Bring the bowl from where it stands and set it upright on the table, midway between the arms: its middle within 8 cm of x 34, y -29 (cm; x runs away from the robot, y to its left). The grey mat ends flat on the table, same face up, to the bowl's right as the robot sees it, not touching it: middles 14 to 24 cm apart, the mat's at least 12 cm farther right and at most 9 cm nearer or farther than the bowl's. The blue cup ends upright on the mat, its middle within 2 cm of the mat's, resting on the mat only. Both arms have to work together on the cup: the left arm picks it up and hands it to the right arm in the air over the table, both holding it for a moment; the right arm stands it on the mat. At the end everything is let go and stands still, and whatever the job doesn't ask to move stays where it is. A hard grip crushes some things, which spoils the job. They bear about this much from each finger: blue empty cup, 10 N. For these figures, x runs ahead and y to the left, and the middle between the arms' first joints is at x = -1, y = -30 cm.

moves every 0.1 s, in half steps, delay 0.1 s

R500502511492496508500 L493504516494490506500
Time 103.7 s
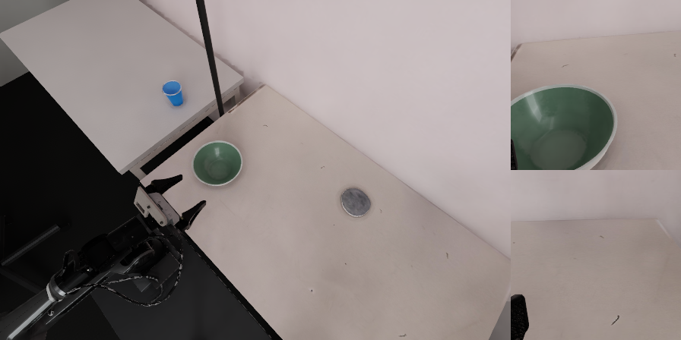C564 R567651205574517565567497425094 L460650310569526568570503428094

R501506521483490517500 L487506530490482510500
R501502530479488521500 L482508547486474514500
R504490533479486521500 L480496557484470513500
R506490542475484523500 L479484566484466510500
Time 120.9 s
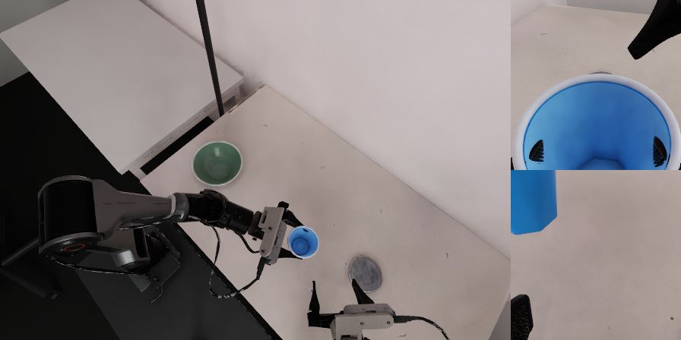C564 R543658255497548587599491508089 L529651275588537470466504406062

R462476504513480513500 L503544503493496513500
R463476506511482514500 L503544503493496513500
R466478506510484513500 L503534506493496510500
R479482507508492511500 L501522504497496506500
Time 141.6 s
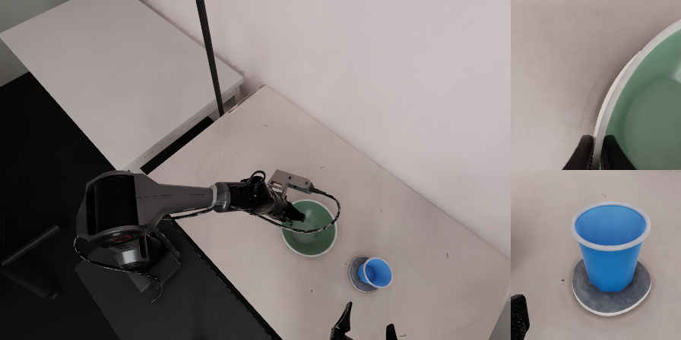C564 R565663238542539582589500454093 L523677300538592504583468454008

L496502493503506500492
L494502492503506500492
L493502493503504500532
L493502493503504500532
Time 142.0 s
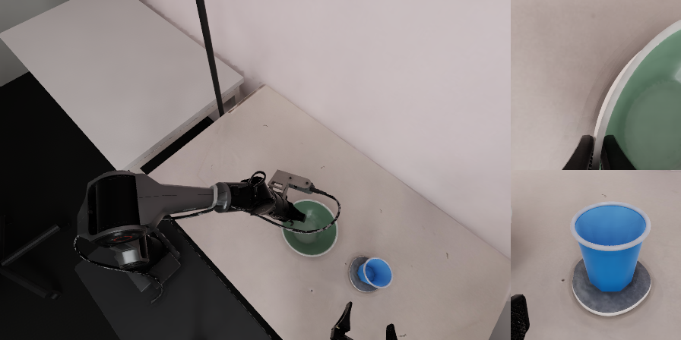C564 R565663238542539582589500454093 L523677299539592504583467454016

L484478493503504500529
L479452496503504500510
L465422496501502499515
L452408494501502501513
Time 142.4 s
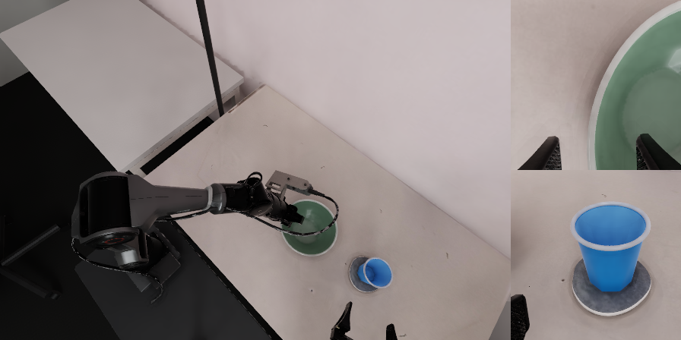C564 R565663238542539582589500454093 L520672298539592504582467452051

L432402492501500501517
L418402489501500501512
L417416490501498501512
L418434489500498503507
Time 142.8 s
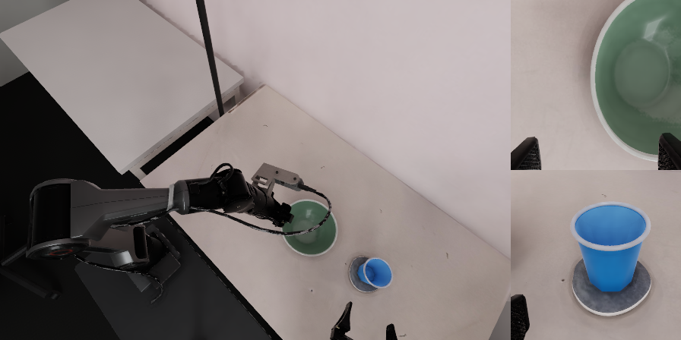C564 R565663238542539582589500454093 L510655295541591504580466451071

L445466496
L469490503
L486504506
L492508506
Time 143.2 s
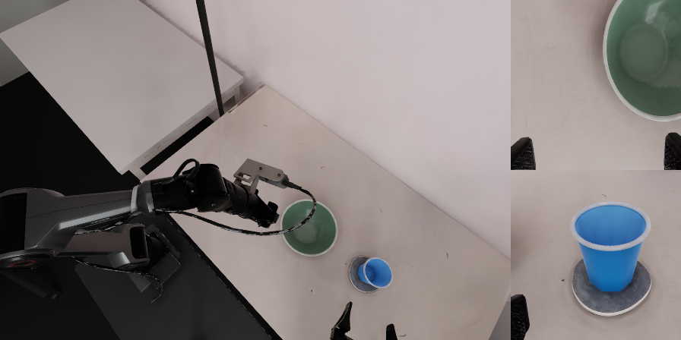C564 R565663238542539582589500454093 L504650294541591504580466451074

L492506506
L493506507
L494506506
L496504504
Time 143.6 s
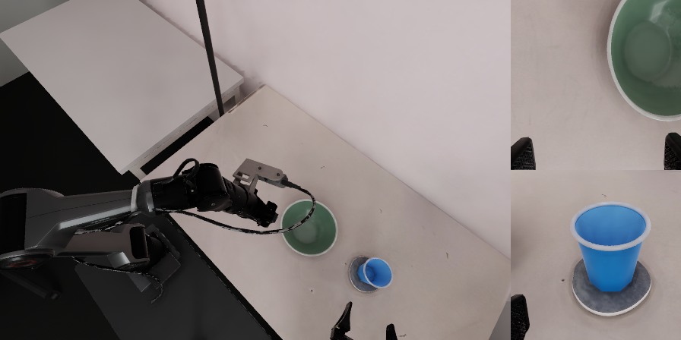C564 R565663238542539582589500454093 L503650294540592504581467451074

L499504501
hold
hold
hold
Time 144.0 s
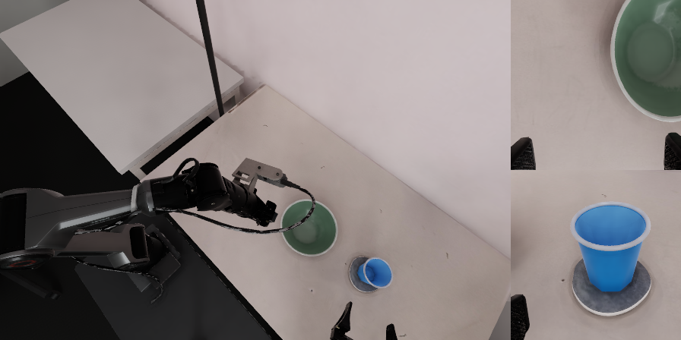C564 R565663238542539582589500454093 L503651294539592504581467451074

hold
hold
hold
hold
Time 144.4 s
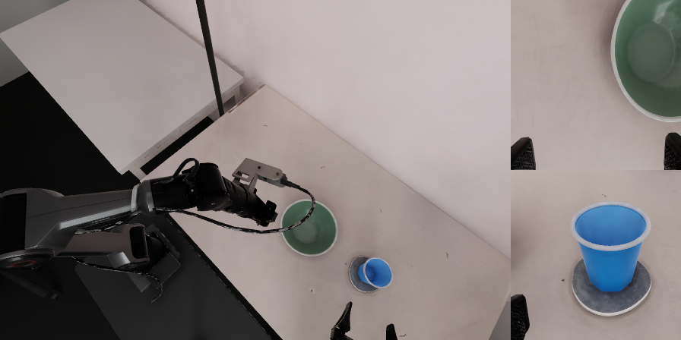C564 R565663238542539582589500454093 L503651294539592504581467452074

hold
hold
hold
hold
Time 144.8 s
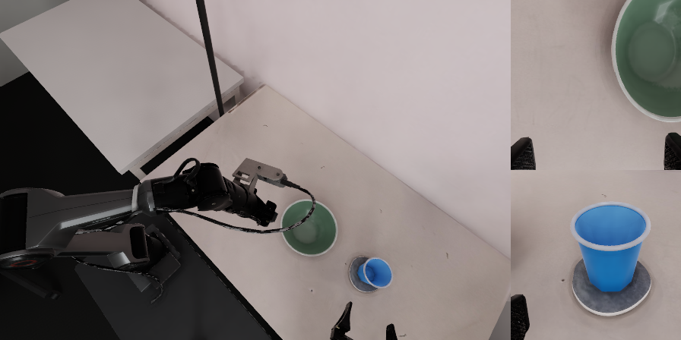C564 R565663238542539582589500454093 L503651294539592504581468452074

hold
hold
hold
hold
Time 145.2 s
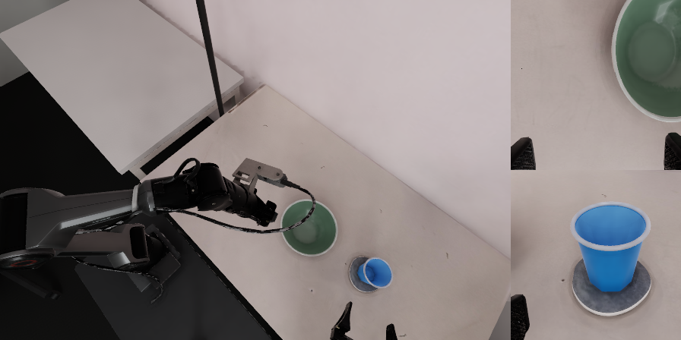C564 R565663238542539582589500454093 L503651294539592504581468452074

done
